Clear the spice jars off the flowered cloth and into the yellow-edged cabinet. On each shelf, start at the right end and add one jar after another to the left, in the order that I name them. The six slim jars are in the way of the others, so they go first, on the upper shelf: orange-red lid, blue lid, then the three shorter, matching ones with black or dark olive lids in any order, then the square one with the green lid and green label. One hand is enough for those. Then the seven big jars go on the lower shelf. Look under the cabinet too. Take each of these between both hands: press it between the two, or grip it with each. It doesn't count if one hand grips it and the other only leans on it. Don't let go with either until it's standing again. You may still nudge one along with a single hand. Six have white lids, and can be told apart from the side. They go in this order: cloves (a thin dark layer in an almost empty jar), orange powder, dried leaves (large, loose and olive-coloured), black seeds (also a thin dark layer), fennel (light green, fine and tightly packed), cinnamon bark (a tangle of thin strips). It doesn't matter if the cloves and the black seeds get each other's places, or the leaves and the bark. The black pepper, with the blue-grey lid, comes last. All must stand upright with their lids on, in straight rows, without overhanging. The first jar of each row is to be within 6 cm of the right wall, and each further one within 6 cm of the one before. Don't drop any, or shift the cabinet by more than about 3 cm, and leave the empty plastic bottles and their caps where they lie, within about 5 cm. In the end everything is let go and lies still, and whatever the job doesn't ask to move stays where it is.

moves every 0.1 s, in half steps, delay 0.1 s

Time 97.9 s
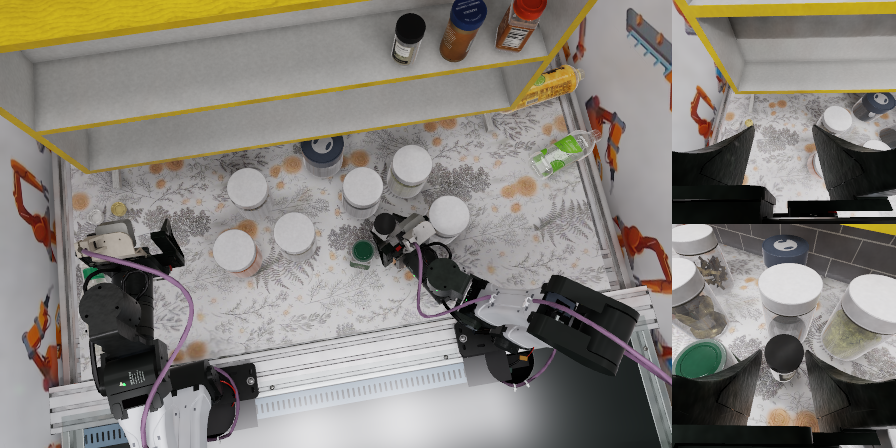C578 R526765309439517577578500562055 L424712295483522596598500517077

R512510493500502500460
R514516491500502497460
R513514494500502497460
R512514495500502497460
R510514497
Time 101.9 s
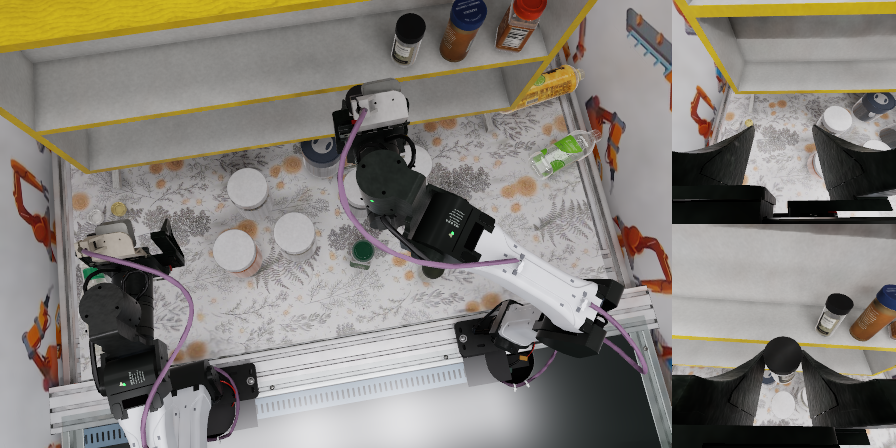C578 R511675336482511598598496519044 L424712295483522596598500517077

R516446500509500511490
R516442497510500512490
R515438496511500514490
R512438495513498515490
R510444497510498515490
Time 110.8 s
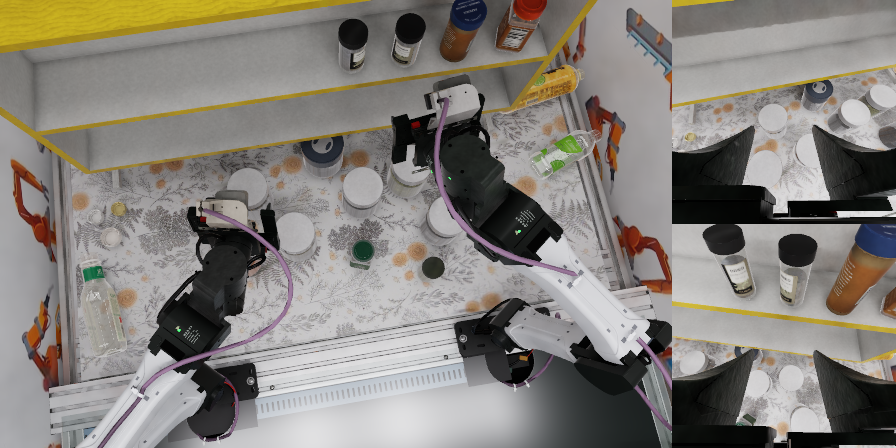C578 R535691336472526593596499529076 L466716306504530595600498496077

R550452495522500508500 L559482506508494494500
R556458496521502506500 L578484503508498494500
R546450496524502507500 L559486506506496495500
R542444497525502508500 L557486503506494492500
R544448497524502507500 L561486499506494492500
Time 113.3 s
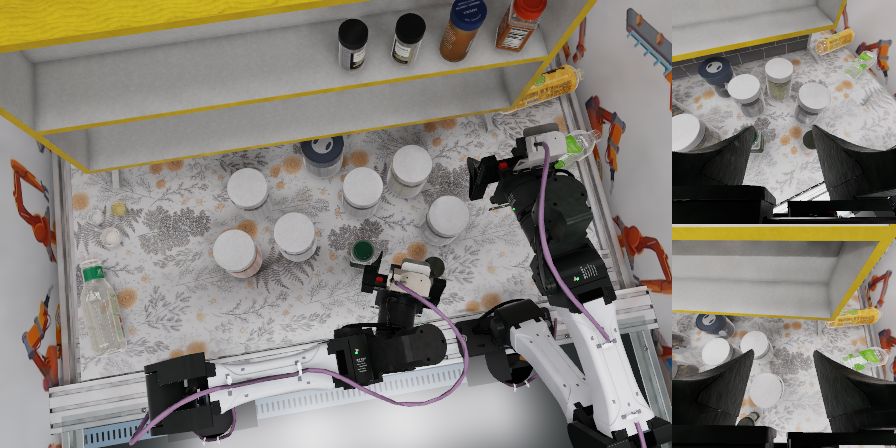C578 R568712327475532591597505525076 L533731286519524595598495481077

R537458501530508496500 L553550470506494501500
R532448505530508496500 L542546473504494502500
R529446504530506496500 L535552476504494502500
R528446506532506495500 L530550480506494501500
R532454505529508494500 L532554479506494501500
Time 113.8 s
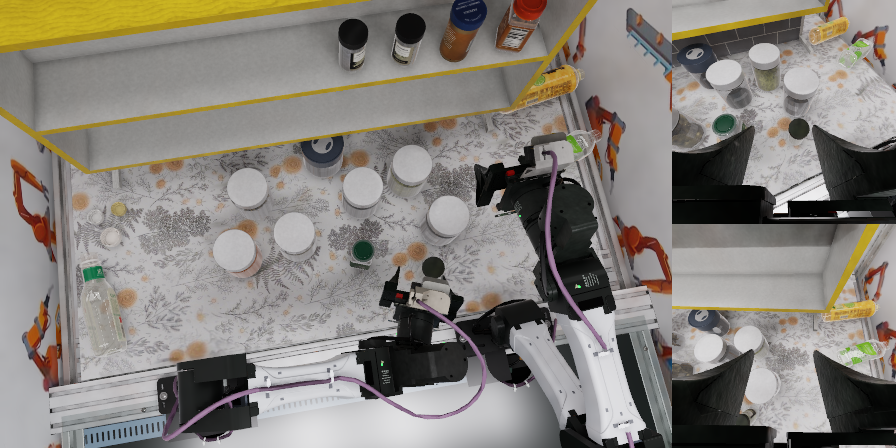C578 R572716325477532592597505522076 L542741280520523595598496481077

R528450506531506493500 L531554477505494503500
R525444508531506493500 L524546483505494503500
R522442508531506493500 L518536488504494502500
R520442509531506493500 L512528493506492501500
R519440510531506493500 L511526494504494502500
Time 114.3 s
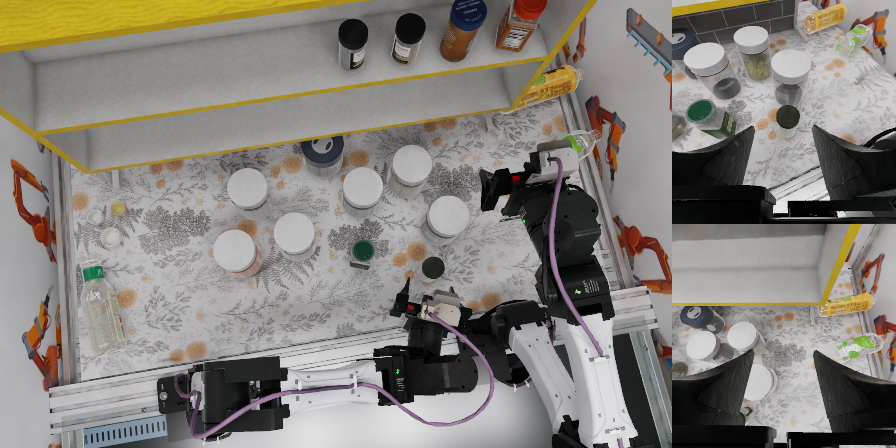C578 R575719323479533592598506520076 L547750277520523595598497480077

R520440512529506492500 L508524494504494502500
R519438513529506492500 L508524494505494503500
R520440512529506492500 L508524494505494503500
R519440510529506492500 L506526492504494505500
R519442510529506492500 L505524493504494505500
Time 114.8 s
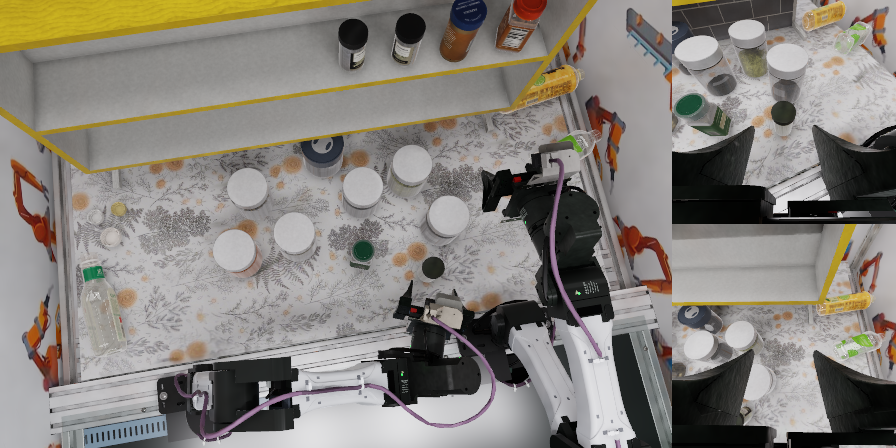C578 R576719323480533592598506519076 L549753276520523595598497480077

R516440510529504492500 L502518496504494505500
R517438512529504492500 L497514497505494506500
R516438513531504493500 L497514497505494506500
R515438511531504493500 L497514497505494506500
R512440511528504493500 L497514497504496507500
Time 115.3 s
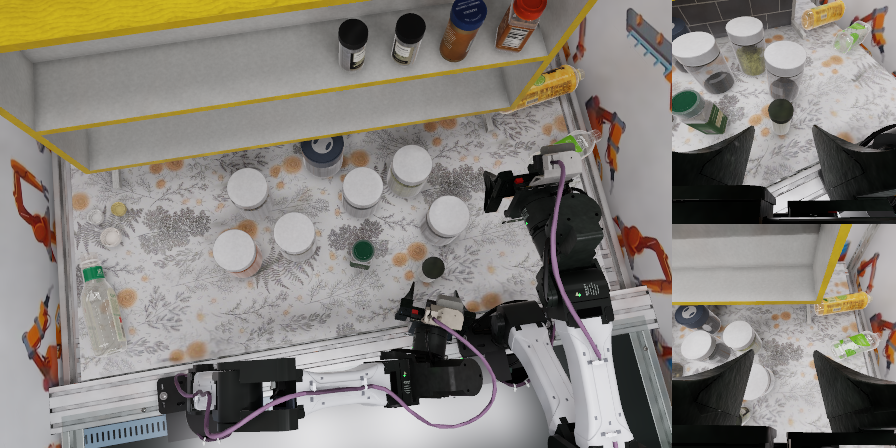C578 R577719323481532593598504519076 L550754275520523595598496481077

R510452512522504495500 L496512498504496507500
R507466512516504497500 L494506499502498506500
R506474511510504500500 L496502501
R505482506507504502500 L496502501
R505488503
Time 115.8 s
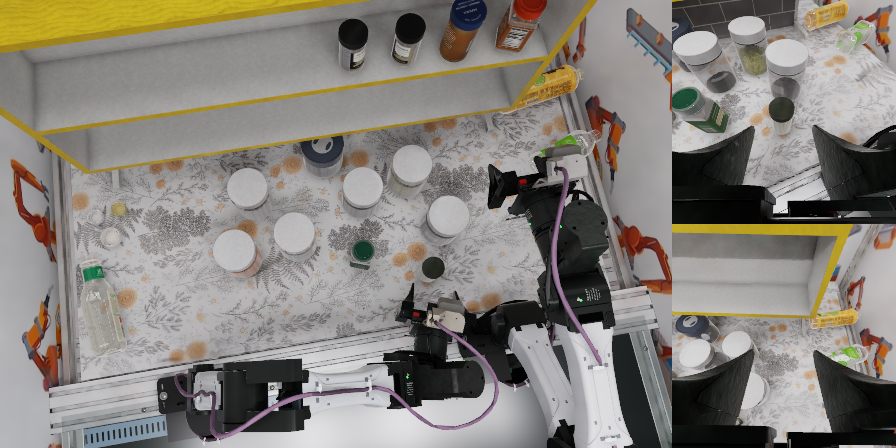C578 R577713324481523596598500519076 L550755275518521596598497483077

R504492502
R503496500
hold
R499496498
R499496498
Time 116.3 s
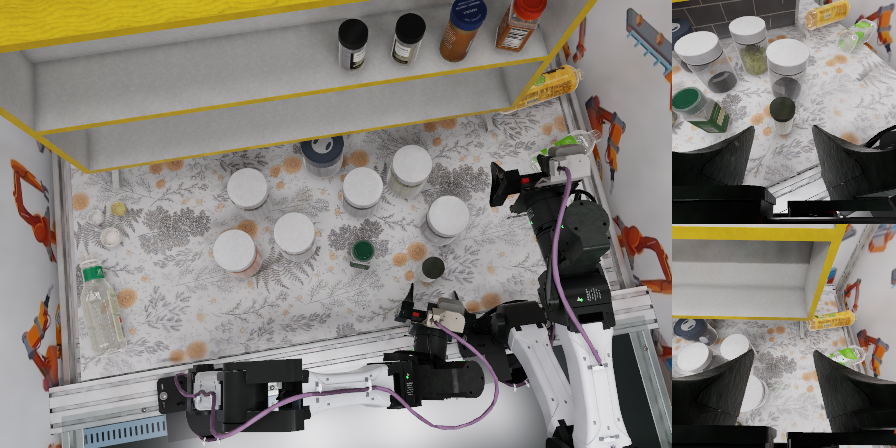C578 R578712325482522596598500518076 L550755275517521596598498483077

hold
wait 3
R497502500
R497502500
hold
R497502497
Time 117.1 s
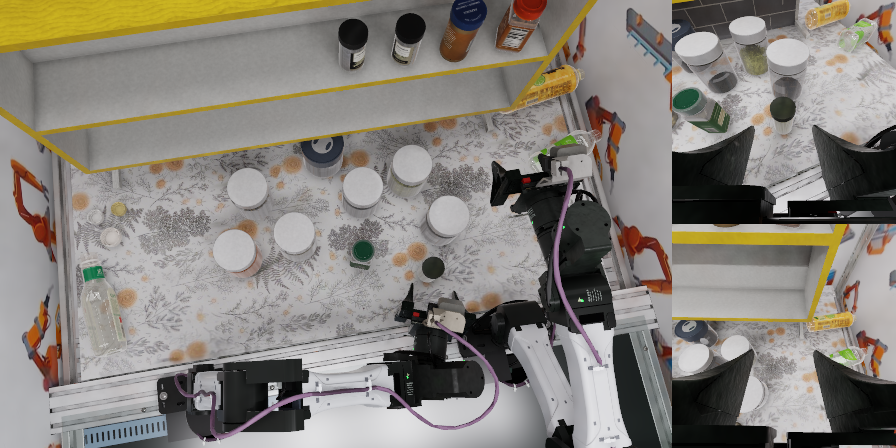C578 R578711325483521596598500518076 L549755275517521596598499482077

R499504498
R499504498
R499504498 L502512506504500499500
R499504498 L505524512510500500500
R499504498 L505532522513500497500
R499504498 L503536532516498497500
R499504498 L502524540518496493500
R500504500 L504512549520496489500
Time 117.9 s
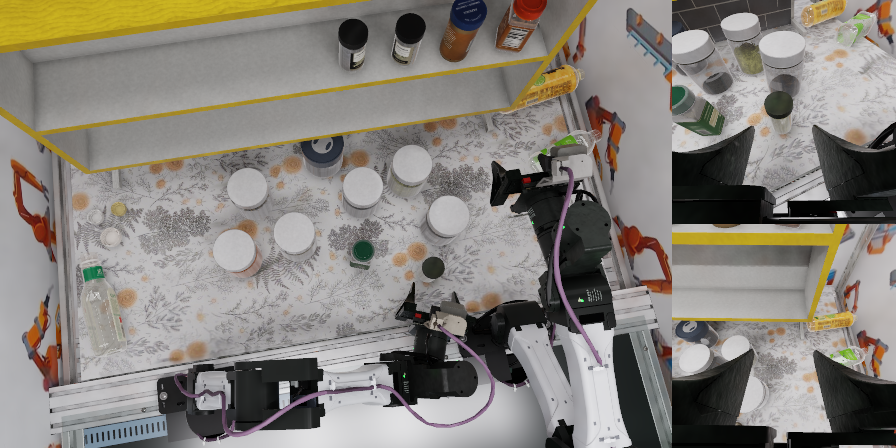C578 R578711325483521596598500518076 L551762276520517597598503479077

R500504500 L501506551518494488500
L500504547517496486500
L500500538514498489500
L498496530511500488500
L500496526510500490500
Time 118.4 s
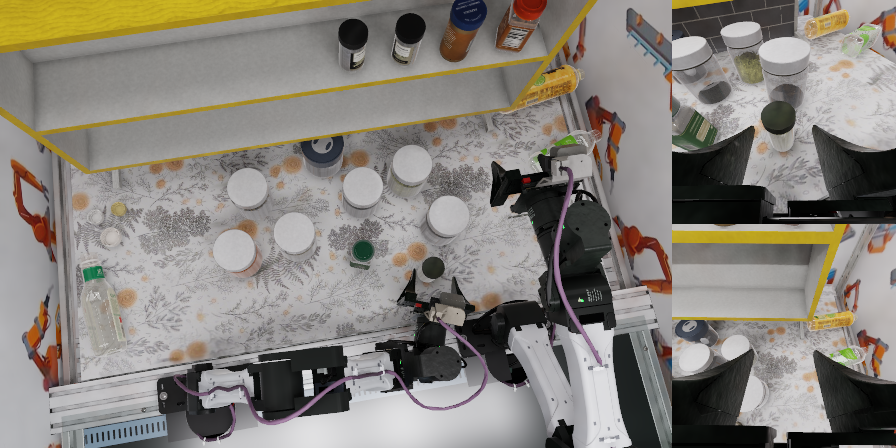C578 R578712325483521596598500518076 L552765284517507598598503482077

L501498523508502491500
L501504523506502492500
L502504524506502492500
L506504526506504492500
L507500521506504492500
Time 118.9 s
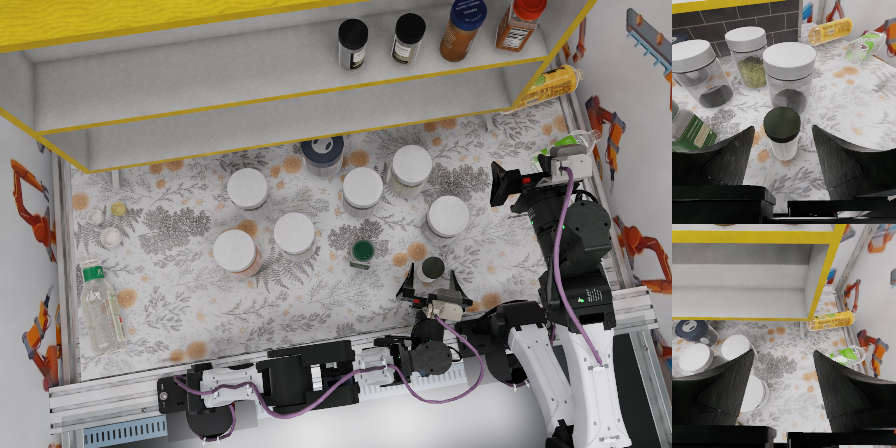C578 R578712325483521596598500518076 L551766287516503599599503484077

L508494516505506491500
L510488510505506491500
L512488508502506490500
L509492508502506493500
L509494508502506493492
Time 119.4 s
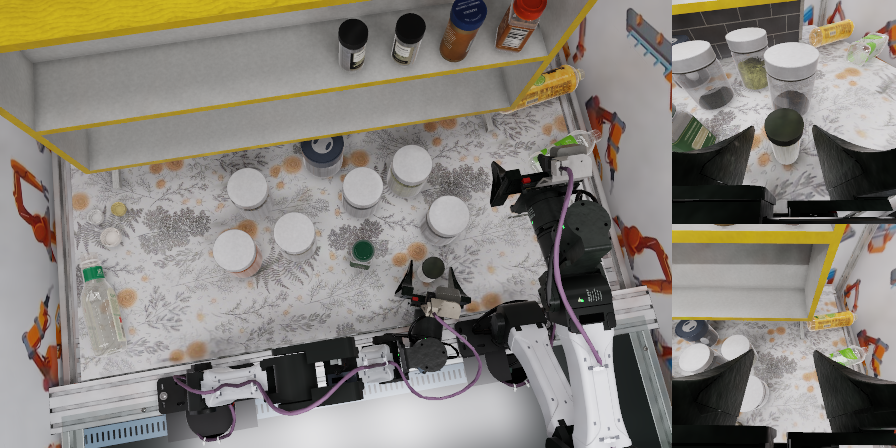C578 R578712325483521596598500518076 L551767288516502599599503484077

L509494508502504493492
L505496506501502494495
L504498502
L503498500
hold
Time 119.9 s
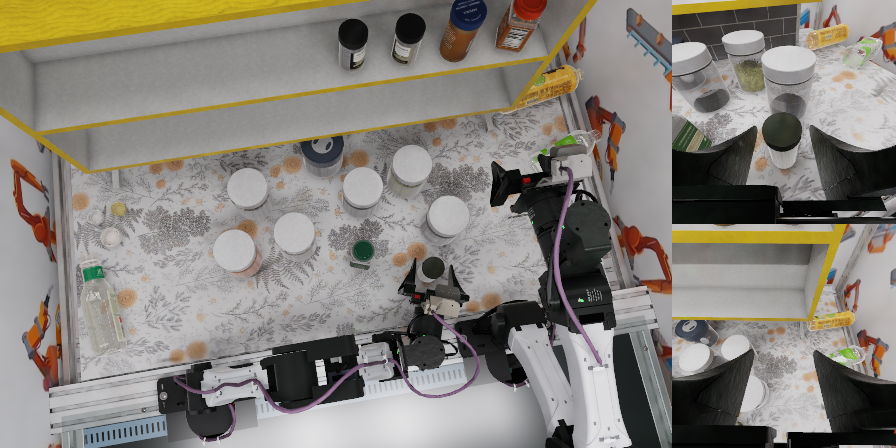C578 R578712325483521596598500518076 L552766289518500598598500482069

L503498500500500497492
L500498500500500500491
L500498500500500500494
hold
hold
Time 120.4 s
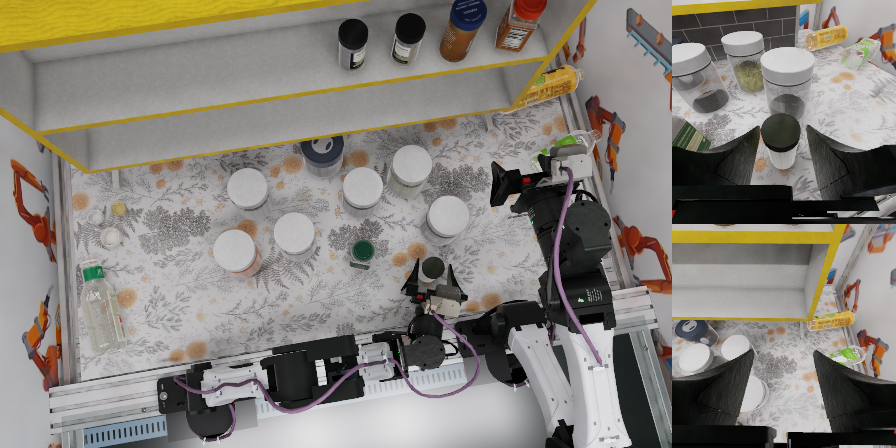C578 R578712325483521596598500518076 L552766289518500598598500482061

hold
L500500500500500500460
L500500500500500500460
L500500500500500500460
L500500500500500500460
L500502500500500500460
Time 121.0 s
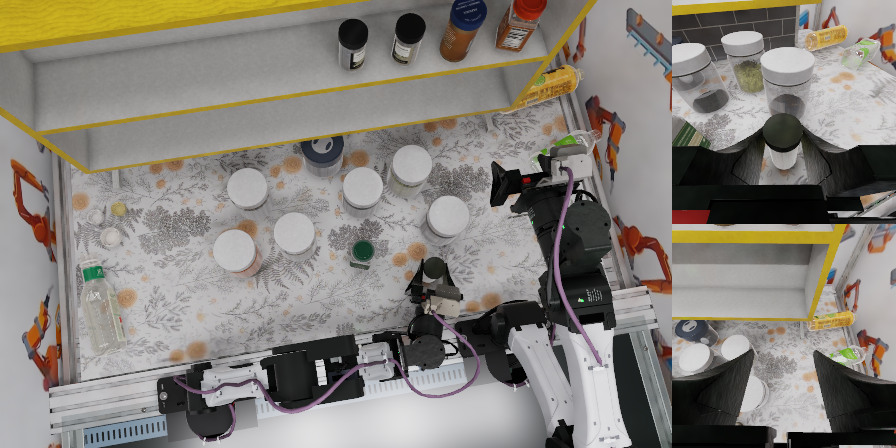C578 R578712325483521596598500518076 L552766289518500598598500482043

L500500500500500500460
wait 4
L499472498
L497444497
L493402485
L489360470
L479322468499498496490
L479360471
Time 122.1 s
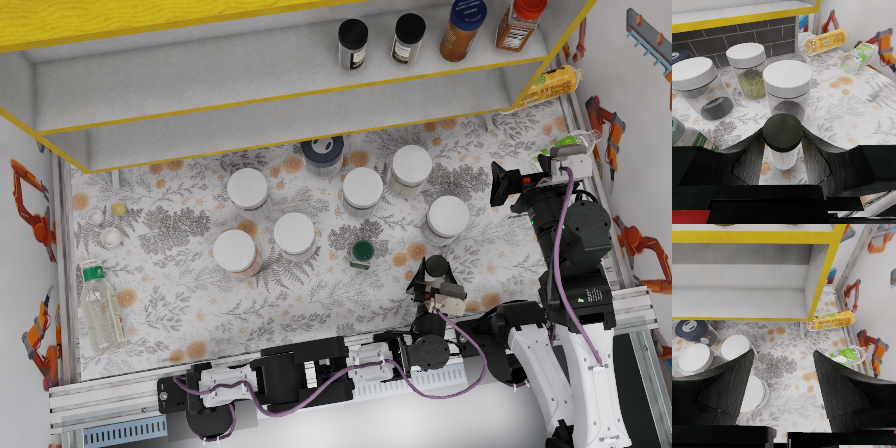C578 R578712325483521596598500518076 L552756289518501598598501482044

L472372472
L464382501497494505490
L457364523497492505490
L448338550497490497490
L455370542499492493490
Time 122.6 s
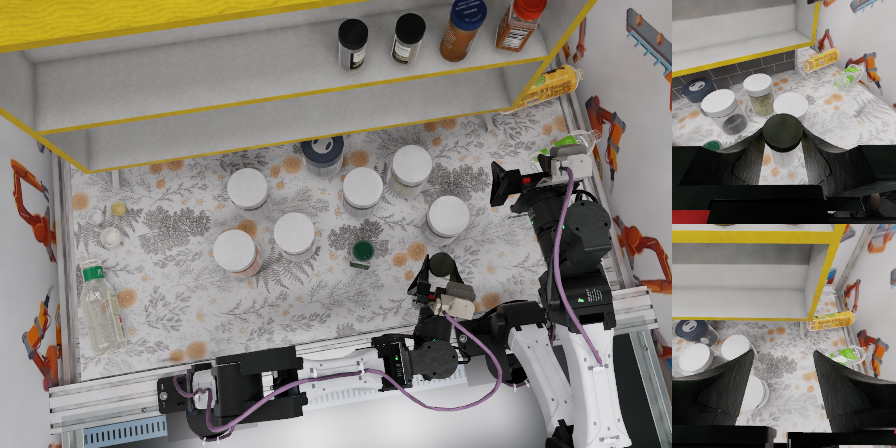C578 R578712325483521596598500518076 L549734287519502598598503481044

L450384556499492496490
L450396559500496503490
L445382571500496503490
L428360577500496497490
L440380549502498493490
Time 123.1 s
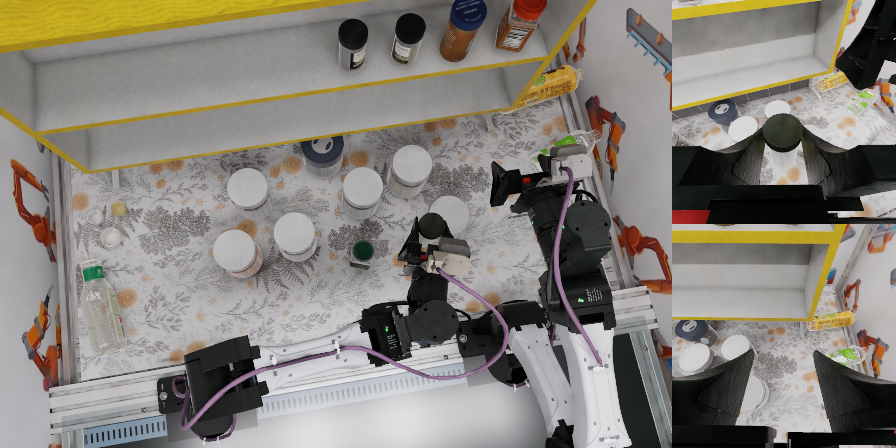C578 R578712325483521596598500518076 L541717302511503599599504489044

L437382544502500493490
L432390546500498497490
L420380558500498497490
L396368565502494493490
L415390536504496492490
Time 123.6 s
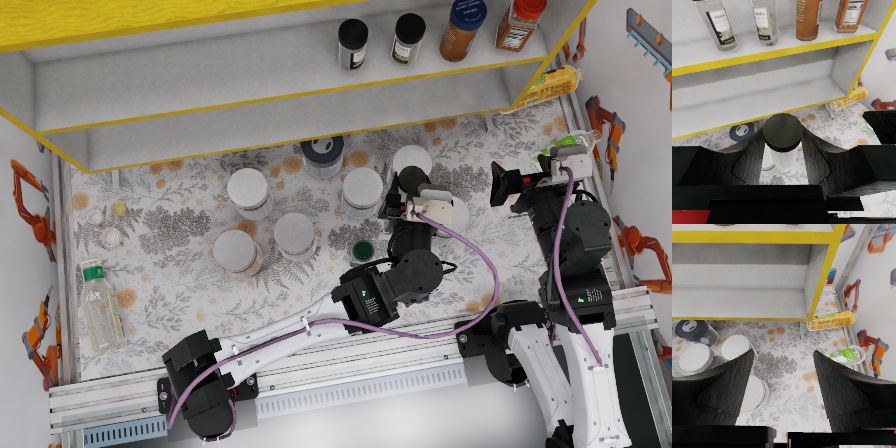C578 R578712325483521596598500518076 L530700316506504600600504493044

L416390527504498492490
L410396530503498495490
L394388541503494495490
L380392539505490493490
L387398523506490492490
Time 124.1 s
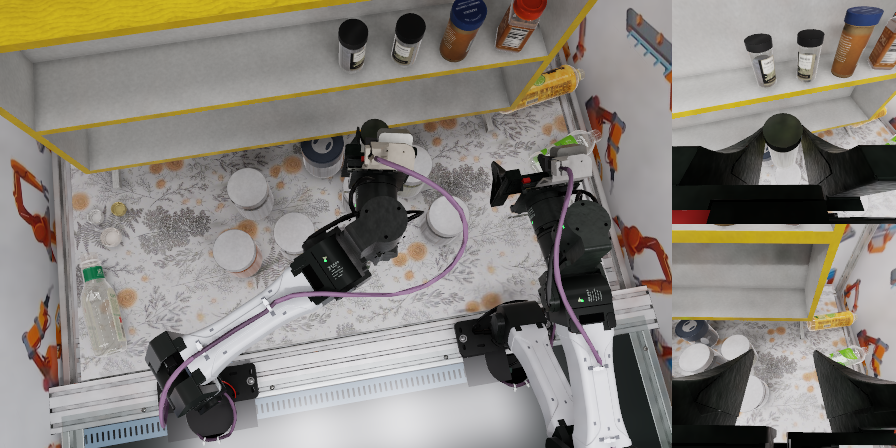C578 R578712325483521596598500518076 L514686329500504600600504500044

L407412506506494492490
L429424499506498492490
L439432495508498494490
L441434494509496492490
L441432491511496491490
